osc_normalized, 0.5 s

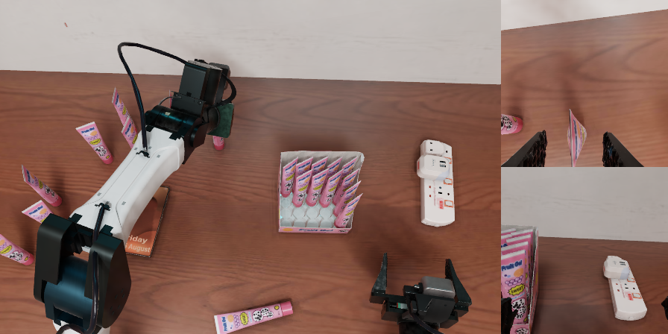R 242 -267 196, 99 -12 -6, -11 -98 15, 96. L 554 93 164, 65 -12 -75, -17 -98 0, 33. Camera 75 -4 878, 44 2 -90, 4 -100 0

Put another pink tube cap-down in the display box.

[0.000, 0.000, 0.000, 0.000, 0.000, 0.000, -1.00, 0.008, 0.006, -0.082, 0.013, 0.029, -0.001, 0.28]
